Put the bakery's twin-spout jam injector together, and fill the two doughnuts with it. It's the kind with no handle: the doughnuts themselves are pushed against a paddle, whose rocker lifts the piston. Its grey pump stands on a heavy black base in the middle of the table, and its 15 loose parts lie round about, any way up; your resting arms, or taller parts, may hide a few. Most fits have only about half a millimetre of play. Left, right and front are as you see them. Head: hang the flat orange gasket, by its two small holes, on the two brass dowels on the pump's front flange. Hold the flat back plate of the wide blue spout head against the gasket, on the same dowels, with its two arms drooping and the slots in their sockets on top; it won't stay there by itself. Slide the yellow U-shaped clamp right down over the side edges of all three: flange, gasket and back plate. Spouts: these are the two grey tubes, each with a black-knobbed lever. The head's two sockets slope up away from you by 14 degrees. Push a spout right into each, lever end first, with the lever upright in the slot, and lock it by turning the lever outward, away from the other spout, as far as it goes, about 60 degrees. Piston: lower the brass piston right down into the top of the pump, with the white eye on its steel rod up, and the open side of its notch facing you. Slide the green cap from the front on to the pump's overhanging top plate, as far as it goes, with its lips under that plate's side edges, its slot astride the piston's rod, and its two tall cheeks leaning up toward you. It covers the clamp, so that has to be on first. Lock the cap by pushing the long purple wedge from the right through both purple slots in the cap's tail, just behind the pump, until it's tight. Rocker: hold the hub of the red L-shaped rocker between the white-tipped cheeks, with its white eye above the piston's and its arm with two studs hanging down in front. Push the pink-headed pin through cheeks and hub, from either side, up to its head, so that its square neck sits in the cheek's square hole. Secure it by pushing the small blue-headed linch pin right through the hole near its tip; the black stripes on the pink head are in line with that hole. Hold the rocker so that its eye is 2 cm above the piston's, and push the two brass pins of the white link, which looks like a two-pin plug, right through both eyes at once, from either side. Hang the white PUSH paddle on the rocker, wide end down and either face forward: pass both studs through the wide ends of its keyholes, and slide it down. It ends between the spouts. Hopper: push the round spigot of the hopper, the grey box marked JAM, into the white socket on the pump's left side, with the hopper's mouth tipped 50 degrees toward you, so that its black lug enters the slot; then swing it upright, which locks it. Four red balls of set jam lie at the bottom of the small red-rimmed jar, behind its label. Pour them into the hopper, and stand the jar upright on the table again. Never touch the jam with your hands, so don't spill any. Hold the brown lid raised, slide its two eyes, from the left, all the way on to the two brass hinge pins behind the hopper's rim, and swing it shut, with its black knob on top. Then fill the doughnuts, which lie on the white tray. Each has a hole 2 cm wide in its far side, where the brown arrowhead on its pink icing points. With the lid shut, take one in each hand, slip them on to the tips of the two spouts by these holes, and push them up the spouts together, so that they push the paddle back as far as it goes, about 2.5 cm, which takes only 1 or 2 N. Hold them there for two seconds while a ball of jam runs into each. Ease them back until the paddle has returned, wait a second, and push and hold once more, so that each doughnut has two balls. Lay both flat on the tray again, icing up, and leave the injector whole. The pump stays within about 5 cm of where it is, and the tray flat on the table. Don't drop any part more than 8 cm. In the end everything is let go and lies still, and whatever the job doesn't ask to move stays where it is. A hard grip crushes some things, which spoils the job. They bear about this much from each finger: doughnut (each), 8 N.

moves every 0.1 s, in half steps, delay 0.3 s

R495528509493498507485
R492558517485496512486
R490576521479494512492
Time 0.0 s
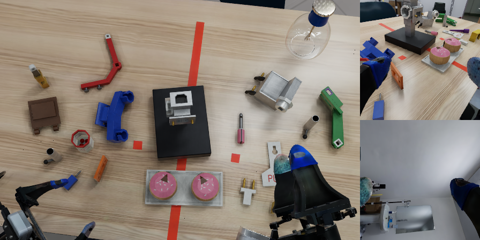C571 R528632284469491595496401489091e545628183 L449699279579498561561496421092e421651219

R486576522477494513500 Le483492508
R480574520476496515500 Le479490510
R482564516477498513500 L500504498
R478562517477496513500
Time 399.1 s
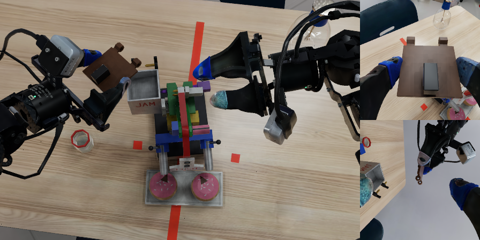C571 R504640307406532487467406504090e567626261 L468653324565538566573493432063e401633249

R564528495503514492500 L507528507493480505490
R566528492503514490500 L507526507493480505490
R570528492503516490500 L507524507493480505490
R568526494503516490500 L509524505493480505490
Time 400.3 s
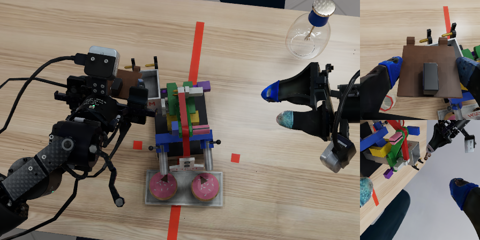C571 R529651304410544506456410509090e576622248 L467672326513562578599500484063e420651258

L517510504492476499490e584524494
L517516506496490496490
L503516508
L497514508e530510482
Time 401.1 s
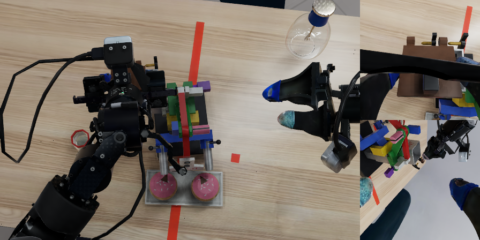C571 R529651304411545507456411509090e576622248 L469675328491569572599503510063e444661257

L498506504e525504487
L498506502e526504485
L500506498
hold
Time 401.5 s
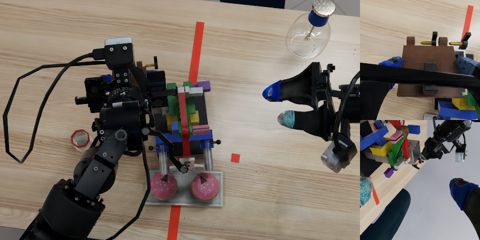C571 R529651304411544507456411509090e576621248 L469677328491569572599503510063e447662255

hold
hold
hold
L500502500
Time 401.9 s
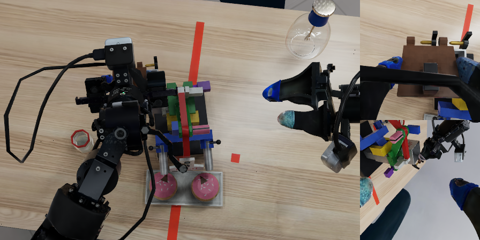C571 R529651304411544507456411509090e576621248 L469678328491569572599502510063e450662253

L502502500500500502490
L504502500
L504502500
hold
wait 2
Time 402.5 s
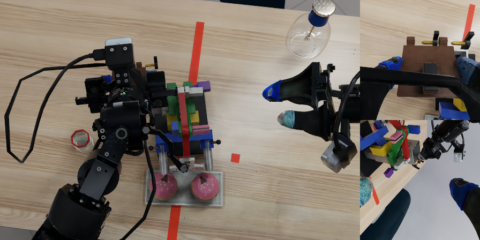C571 R529651304411544507456411509090e576621248 L469678328490569572599503511063e450662253

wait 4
L502500500500500502490
L504500498
L506500499
L504498502
L506498501
L508498501
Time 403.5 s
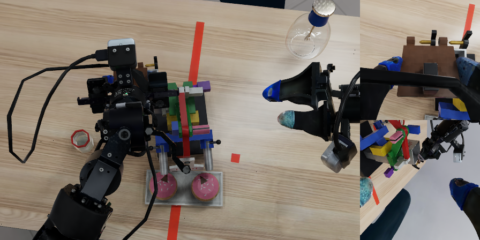C571 R529651304411544507456411509090e576621248 L470678328490569572599504511063e450662253

L510500501
L510498503
L508498501
L506498499
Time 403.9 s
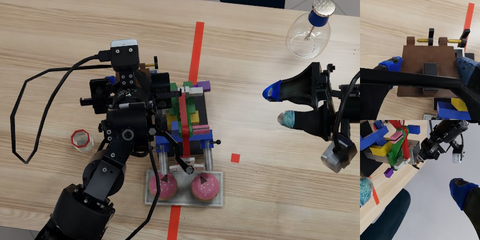C571 R529651304411544507456411509090e576621248 L471679328489569572599504511063e451662253

L504498500
hold
hold
hold
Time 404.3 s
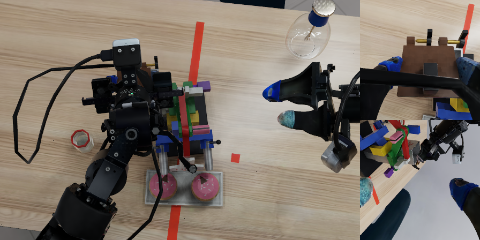C571 R529651304411544507456411509090e576621248 L471678328489569572599505511063e452662253

hold
L500500502
L496498502
L496498500500502500490
L498496500
hold
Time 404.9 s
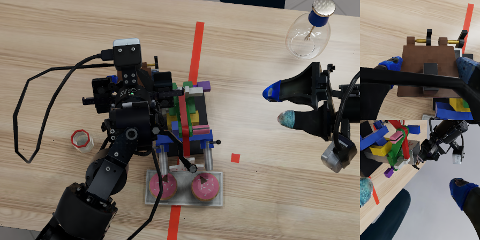C571 R529651304411544507456411509090e576621248 L472678328489569572599504511063e452662253

L498496502
L498496504
L498500504
L498498502
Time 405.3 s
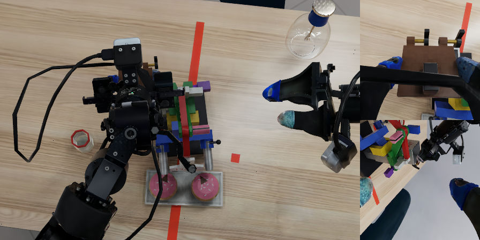C571 R529651304411544507456411509090e576621248 L472678328490569571599504510063e452662254

L498494502
L498496498
L498498498
L498502498
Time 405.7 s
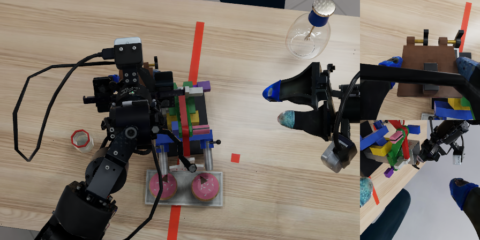C571 R529651304411544507456411509090e576621248 L472678328490570571599504510063e452662254

L498506498
L496502502
L494500505
L495498507
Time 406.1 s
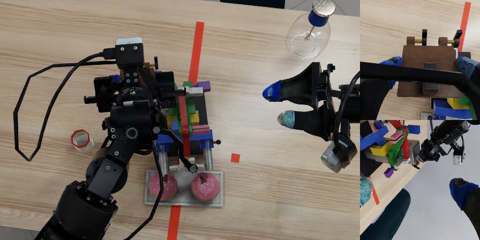C571 R529651304411544507456411509090e576621248 L473678328491570571599504509063e452662254

L494498505
L496500500
L498500498
hold
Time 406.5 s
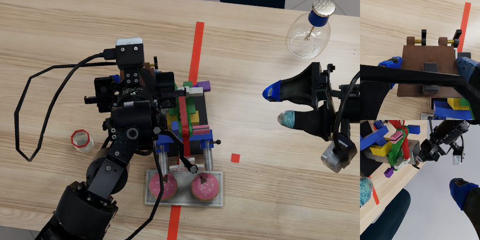C571 R529651304411544507456411509090e576621248 L473678328490569571599504509063e452662254

hold
L496500500
L496500500
L496500500
hold
L504500502
L510500503
L508500501
L512500501502502498490
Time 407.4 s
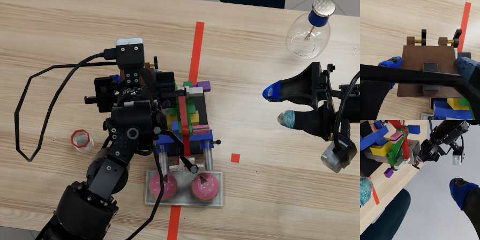C571 R529651304411544507456411509090e576621248 L473678328490569571599504510063e452662254

L514500500
L512500501
L508500501
hold
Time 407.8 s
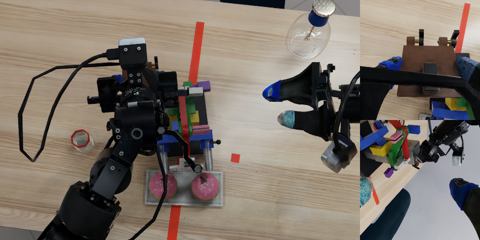C571 R529651304411544507456411509090e576621248 L474678329490569572599504510063e453662254

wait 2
L500502500508500501490
L496504498516500500490
L496506498529500503490
L497510494535500504490
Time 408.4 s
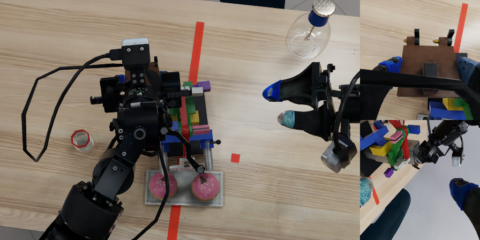C571 R529651304411544507456411509090e576621248 L475678329490568572599504510063e453662253

L497508494523500503490
L498506496e504502481
Le507500491
hold
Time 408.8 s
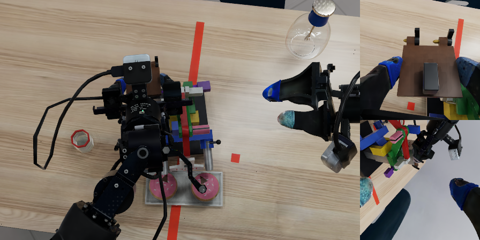C571 R529651304411544507456411509090e576621248 L475680329489554584599503511063e452663247

hold
L498498500500500500514
L498498500500500500512
L498500500500500500508
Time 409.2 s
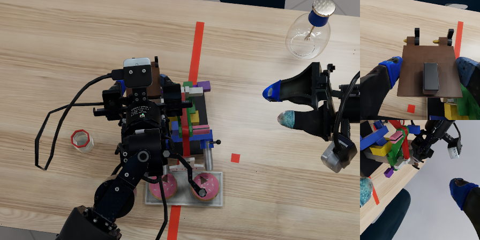C571 R529651304411544507456411509090e576621248 L475680329489552585599503511063e452664245

hold
hold
hold
hold
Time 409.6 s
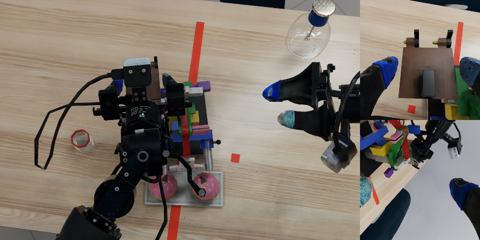C571 R529651304411544507456411509090e576622248 L475680329489552585599503510074e452664245

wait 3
R495520494489510505487
R491540489477520509487
R490558479467520508493
R485556478467520508500
R485554478469522508500
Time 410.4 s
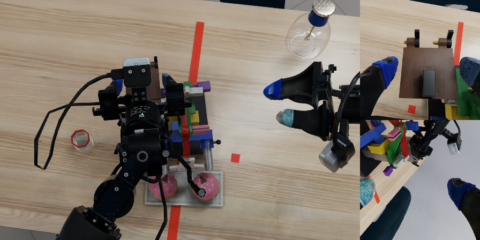C571 R529653305410542510459410515082e576622247 L475680329489552585599503511074e452664245

R485554476469520510500
R485554476469520510500
R485554476467522508500
R483552474467520508500e495524478 L502488480
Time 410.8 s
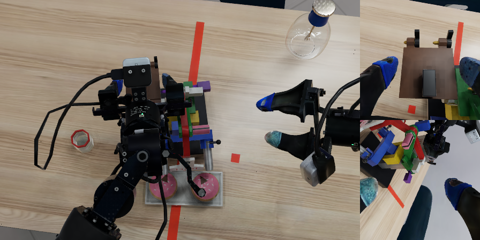C571 R527663302410539516469414540078e576624244 L475680329489552585599503511074e452664245

R485552474469520508500e495524478 L503474459e508502467
R485548478471522507500 L514464466506512495500e499502470
R479546476469522510500 L526462483507522489500
R479546474469522510500 L527462491511528487500
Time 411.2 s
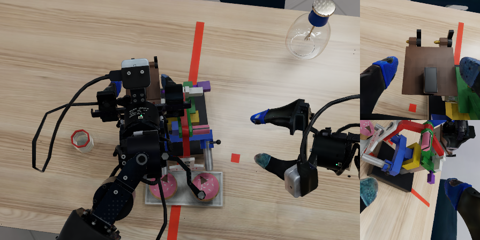C571 R525673299411539522482424563078e576627240 L474677327489551585599504511074e452664244

R478548470469520510500 L527464491515532486500
R478548470469520508500 L528476481515534488500
R476548470467520508500 L529484474513532488500
R476544470467520508500 L530494466511532489518
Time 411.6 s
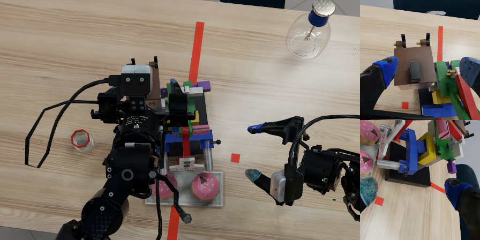C571 R523682297413540531499438578078e575630237 L480670324508546589600495494074e449664239

R476544470469520508500 L530500462511534489518e447490478
R476544470469520508500 L527512455509534489510e443486474
R476544469469520510500 L525518451509534491500
R476542470469520508500e486526482 L515534440507534491500
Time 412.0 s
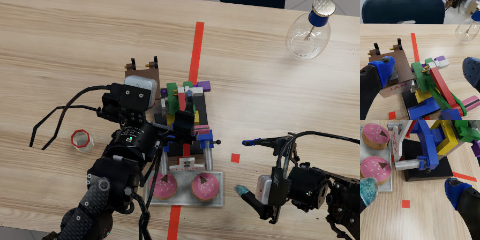C571 R521691293417543536516457589078e574633235 L488666320533535588594487469086e441663235

R478544470468520506500e484526482 L501548436507534491500
R484524486483514506500 L491548457500520498500
R485518490487510506500 L474548465498516500500
R487524489482514504500 L467542459504522496500
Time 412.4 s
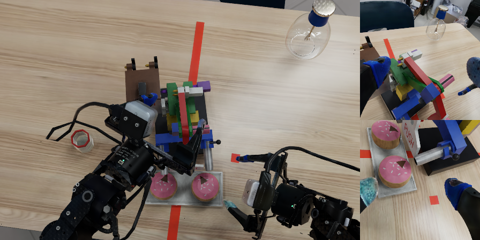C571 R518700289421548538532478592078e572637233 L494668310558522578581483444091e431659230

R484532486478516505500 L455554457502522500500
R484532488480514504500 L449554458500520500500
R485530494482514502500 L441546460500520498500
R485530496482514502500 L437544463500520498500
